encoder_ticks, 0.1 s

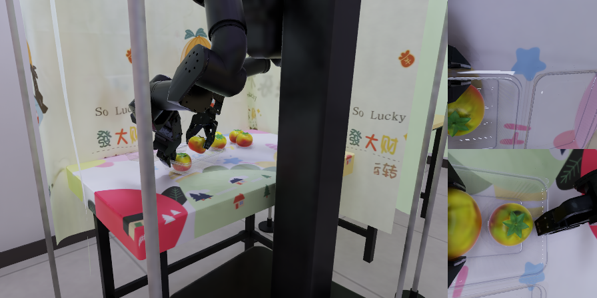R joints -46 -21 95 -102 -28 49 20, 262 88 73, -8 46 -88, 99 15 -1, 74. L joints 36 22 9 -118 61 58 16, 245 227 47, 39 -32 -86, 14 -90 40, 12. Camera -656 837 404, 69 -67 -28, -69 -72 0
1528,1804,3124,887,1735,2608,2275,74,2459,2298,2147,707,2747,2708,2229,12

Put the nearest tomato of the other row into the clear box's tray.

1529,1809,3129,900,1740,2599,2277,68,2459,2298,2147,707,2747,2708,2229,5
